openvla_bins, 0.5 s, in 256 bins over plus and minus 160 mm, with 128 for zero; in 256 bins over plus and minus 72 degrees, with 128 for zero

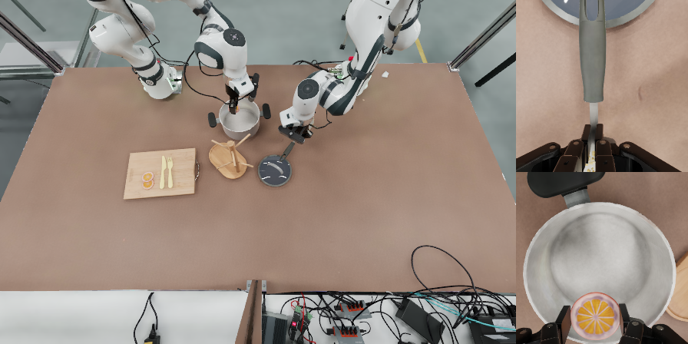R -112 -306 963, -11 32 94, -13 93 -34, 55. L 195 -177 999, 8 27 96, -83 -52 21, 9. Camera 939, -2 -34 -94

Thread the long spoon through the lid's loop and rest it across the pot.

121 151 185 128 128 128 41 128 128 128 128 128 128 0
